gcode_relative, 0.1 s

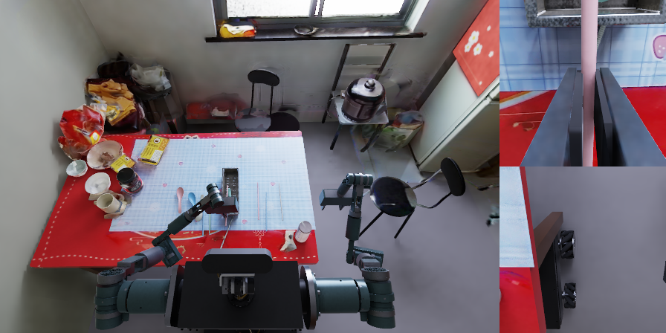R 427 -416 124, 1 2 -100, -1 -100 -2, 80. L 403 108 101, -1 -10 -100, 1 -100 10, 5. Camera -90 -40 1320, 54 2 -84, 0 -100 -2

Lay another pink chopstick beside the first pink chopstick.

T2 G91 G1 X-0.6 Y1.8 Z-2.2 A0.3 B0.1 C0.1 S2.2
